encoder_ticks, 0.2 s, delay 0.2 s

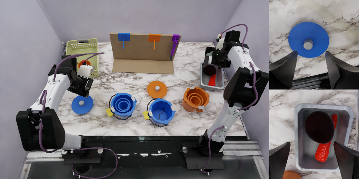R joints -17 117 100 -43 -4 -6, 467 -433 120, 49 -8 -87, -16 -99 0, 88. L joints 3 83 62 -50 7 25, 286 322 120, 33 -9 -94, -38 -92 -5, 58. Camera -109 44 852, 49 -1 -87, -1 -100 0
1859,3385,3187,1563,2006,1976,88,2086,2991,2751,1483,2125,2338,58

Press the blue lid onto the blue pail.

1943,3336,3247,1462,2005,1976,89,2131,3043,2719,1462,2143,2492,58
